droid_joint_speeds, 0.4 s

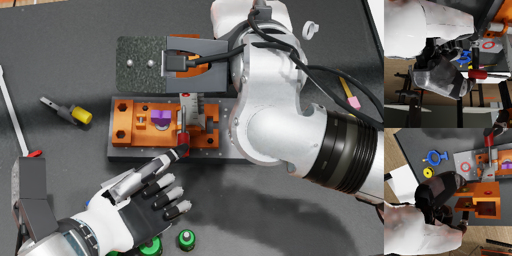R joints -82 -26 59 9 -42 73 68, 404 -37 207, 3 15 -99, 99 -16 0, 34, tips 11 80 184, 0 129 183, -11 82 116, -28 85 117, -46 87 119. L joints -18 11 17 0 -92 72 36, 328 12 154, 53 -82 22, -29 7 96, 15, tips 6 -87 182, -4 -119 178, -16 -83 118, -33 -83 117, -51 -87 118. Camera 94 36 769, 39 -5 -92, -14 -99 0

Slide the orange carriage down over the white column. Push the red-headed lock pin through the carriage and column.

[0.15, 0.05, -0.03, 0.01, -0.01, -0.03, -0.14, 1.00, 0.000, 0.000, 0.000, 0.000, 0.000, 0.000, 0.000, 0.000, 0.000, 0.000, 0.000, 0.000, 0.000, 0.000, 0.000, 0.00, 0.00, 0.00, 0.00, 0.00, 0.00, 0.00, 1.00, 0.000, 0.000, 0.000, 0.000, 0.000, 0.000, 0.000, 0.000, 0.000, 0.000, 0.000, 0.000, 0.000, 0.000, 0.000]
